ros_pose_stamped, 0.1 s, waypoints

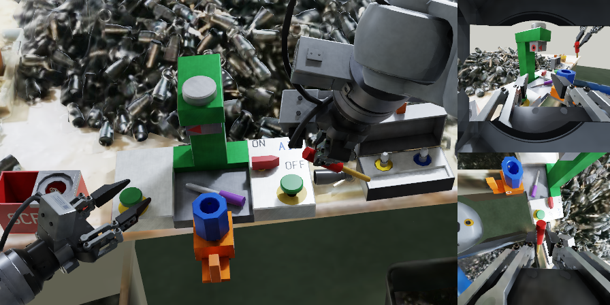R 593 -122 181, 36 19 -91, 92 -25 31, 17. L 610 138 122, 62 -78 0, -78 -62 0, 50. Camera -4 -1 850, 68 0 -73, -8 -99 -7
right_pose: {position: {x: 0.5927, y: -0.1222, z: 0.1808}, orientation: {x: 0.765, y: 0.610, z: 0.204, w: 0.041}}
right_gripper: {position: 0.0174}
left_pose: {position: {x: 0.6098, y: 0.1383, z: 0.1223}, orientation: {x: 0.635, y: -0.309, z: 0.637, w: 0.308}}
left_gripper: {position: 0.0495}

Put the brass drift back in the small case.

right_pose: {position: {x: 0.6098, y: -0.1508, z: 0.1673}, orientation: {x: 0.758, y: 0.630, z: 0.150, w: 0.076}}
right_gripper: {position: 0.0000}
left_pose: {position: {x: 0.6111, y: 0.1394, z: 0.1221}, orientation: {x: 0.636, y: -0.307, z: 0.638, w: 0.307}}
left_gripper: {position: 0.0504}
